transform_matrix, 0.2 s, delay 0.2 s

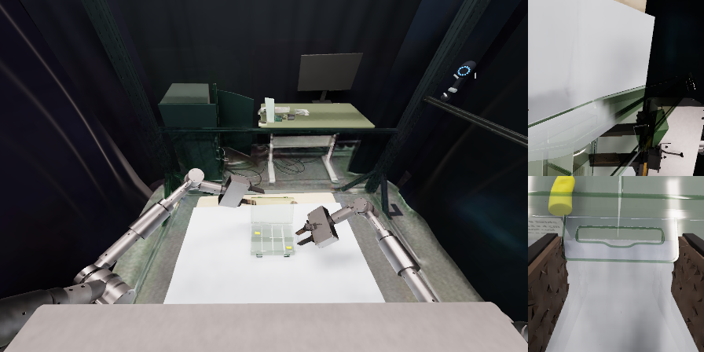R 500 -159 32, -3 66 -75, 100 4 0, 41. L 639 32 152, 20 -84 -50, 11 -49 87, 71. Base. Camera 79 2 773, 75 0 -66, 0 -100 0
right matrix: -0.034 0.999 -0.025 0.500 0.746 0.042 0.665 -0.159 0.665 0.004 -0.747 0.032; gripper: 0.041
left matrix: 0.973 0.108 0.203 0.639 0.230 -0.487 -0.843 0.032 0.008 0.867 -0.498 0.152; gripper: 0.071
base: 0.000 0.000 0.000

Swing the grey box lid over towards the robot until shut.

right gripper: 0.033
left matrix: 0.998 0.020 0.064 0.566 0.065 -0.495 -0.866 0.006 0.014 0.869 -0.495 0.176
